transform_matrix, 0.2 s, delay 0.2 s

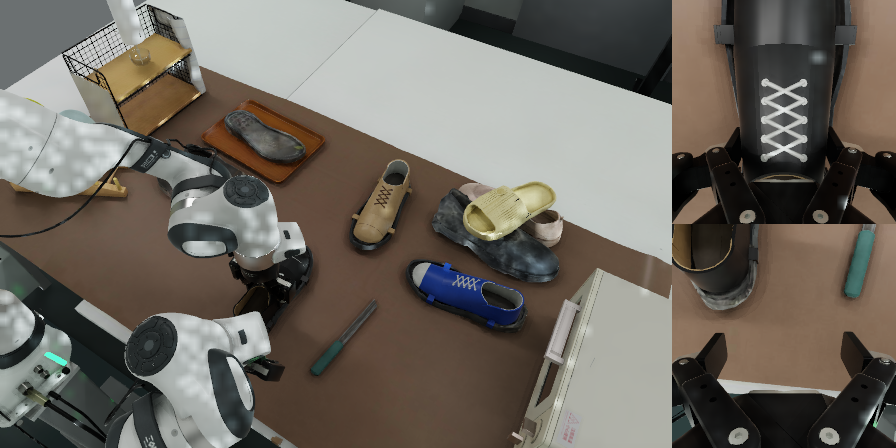R 199 -77 119, 39 2 -92, 10 -100 2, 87. L 339 10 45, -1 1 -100, 8 -100 -1, 72. Camera -6 -375 965, 51 31 -80, 52 -85 1
right matrix: 0.917 0.097 0.387 0.199 0.096 -0.995 0.022 -0.077 0.387 0.017 -0.922 0.119; gripper: 0.087
left matrix: 0.997 0.080 -0.014 0.339 0.080 -0.997 0.010 0.010 -0.013 -0.011 -1.000 0.045; gripper: 0.072

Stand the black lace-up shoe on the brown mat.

right matrix: 0.924 0.082 0.373 0.200 0.076 -0.997 0.031 -0.030 0.374 0.000 -0.927 0.094
left matrix: 0.996 0.093 -0.008 0.340 0.093 -0.996 -0.002 0.002 -0.008 0.001 -1.000 0.041; gripper: 0.033
